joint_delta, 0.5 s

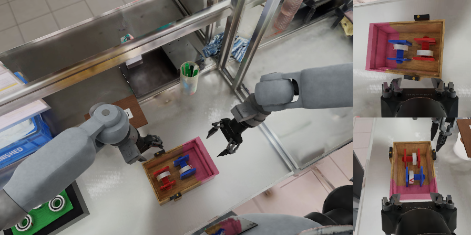R joints 55 28 -115 124 53 -21 -34, 307 -133 168, -1 50 -87, 100 3 0, 70. L joints -17 -45 71 -105 5 -23 63, 380 57 127, -13 -30 -95, -11 95 -28, 70. Camera 129 85 988, 37 -17 -91, -42 -91 0

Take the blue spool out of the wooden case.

R500500500500500500500501 L504233511620349596678500
